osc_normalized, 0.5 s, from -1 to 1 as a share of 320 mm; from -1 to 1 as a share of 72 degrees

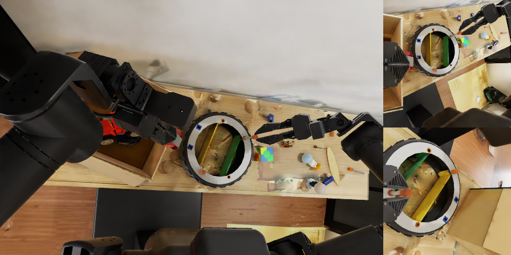R 356 -261 168, -25 66 -71, 94 35 -1, 15. L 314 113 419, -20 -54 -82, -94 34 0, 0. Camera 277 230 1019, 9 -27 -96, 8 -96 28

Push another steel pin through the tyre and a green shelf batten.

[0.001, 0.000, -0.031, 0.000, 0.000, 0.000, 0.78, 0.000, 0.000, 0.000, 0.000, 0.000, 0.000, 1.00]
